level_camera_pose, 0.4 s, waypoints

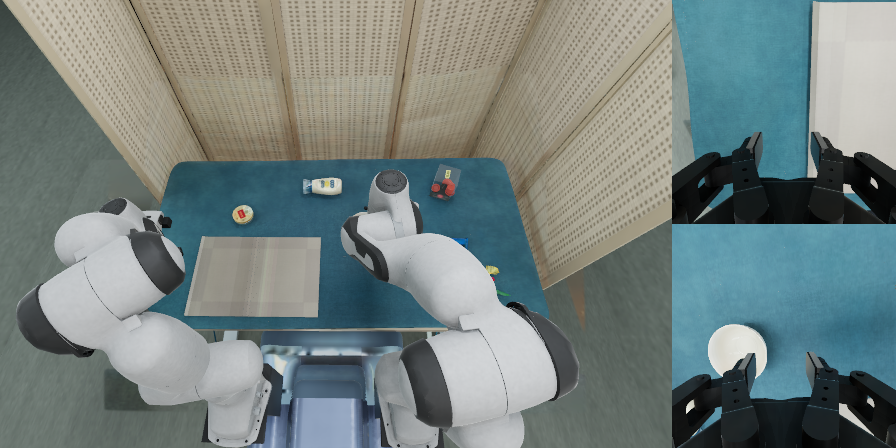R 122 945 506, 3 99 14, -17 14 -98, 45. L -552 1044 459, 0 100 0, 100 0 -1, 45. Camera 1166, -1 87 50, 100 1 0
R530736377503599514483514402045 L362761365500600500600500499045

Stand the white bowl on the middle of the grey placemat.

R519752388505598520474520406045 L355737362500600500600500499044
